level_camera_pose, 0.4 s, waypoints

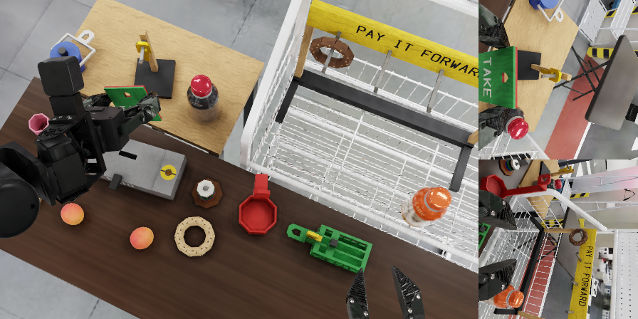R 203 773 62, -5 29 96, 100 -5 7, 45. L -185 837 376, 20 67 72, 97 -21 -8, 71. Camera 985, 0 96 29, 100 0 0
R551693266495529596600495507045 L454709344520567572597479492071

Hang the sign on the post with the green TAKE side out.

R558688265503545589600500496044 L455716360505562578600500493058
